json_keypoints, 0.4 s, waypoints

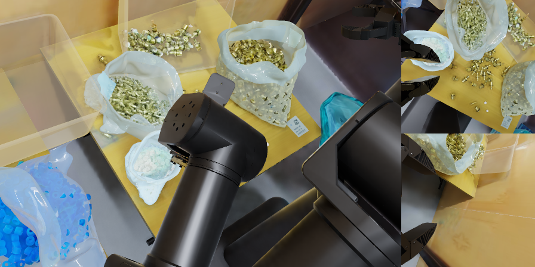R 376 -450 192, 77 29 -56, 36 -93 1, 94. L 257 180 152, 19 -30 -93, -85 -53 0, 29. Camera 51 522 884, 26 -46 -85, -56 -79 25
{"right": {"points": [283.0, -485.2, 259.2, 355.3, -396.8, 191.1, 396.3, -503.6, 192.3]}, "left": {"points": [233.2, 215.9, 264.2, 236.0, 166.5, 152.2, 277.1, 192.5, 152.3]}}

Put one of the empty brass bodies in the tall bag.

{"left": {"points": [256.9, 161.7, 250.0, 234.5, 147.4, 130.5, 282.3, 154.0, 130.4]}}
